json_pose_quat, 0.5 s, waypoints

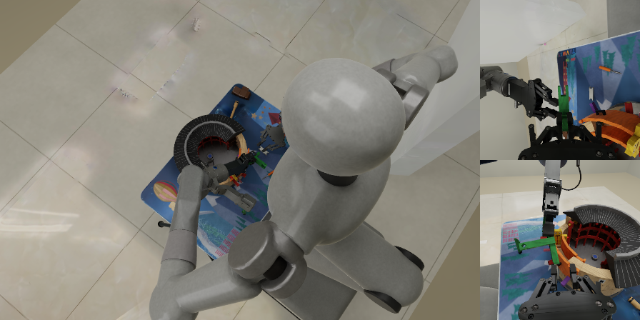R 235 -112 171, 25 90 -35, 97 -23 9, 19. L 229 -39 196, -24 -78 -58, 4 59 -81, 6. Camera 14 285 1431, 19 -23 -95, -78 -63 0
{"right": {"position": [0.235, -0.112, 0.171], "rotation": [0.322, -0.628, -0.528, -0.471], "gripper": 0.019}, "left": {"position": [0.229, -0.039, 0.196], "rotation": [0.100, -0.072, -0.885, 0.450], "gripper": 0.006}}

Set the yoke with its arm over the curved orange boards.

{"right": {"position": [0.231, -0.111, 0.133], "rotation": [0.247, -0.689, -0.284, -0.619]}, "left": {"position": [0.274, -0.043, 0.211], "rotation": [0.114, 0.111, -0.953, 0.256], "gripper": 0.000}}
